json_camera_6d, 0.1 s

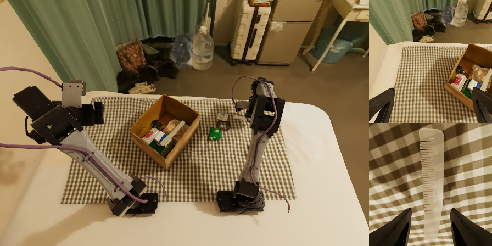R 367 -31 1095, 3 57 82, 32 -79 53, 46. L -317 -52 638, -3 -34 94, 100 2 4, 90. Camera 935, -2 -56 -83
{"right": {"position": [0.367, -0.031, 1.095], "rotation": [-0.946, -0.250, 0.207, 0.324, -0.786, 0.527], "gripper": 0.046}, "left": {"position": [-0.317, -0.052, 0.638], "rotation": [0.028, -0.939, -0.344, 0.999, 0.015, 0.039], "gripper": 0.090}}

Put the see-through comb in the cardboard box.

{"right": {"position": [0.366, -0.022, 1.108], "rotation": [-0.947, -0.251, 0.199, 0.320, -0.789, 0.525], "gripper": 0.047}, "left": {"position": [-0.317, -0.052, 0.638], "rotation": [0.029, -0.938, -0.344, 0.999, 0.017, 0.039], "gripper": 0.090}}
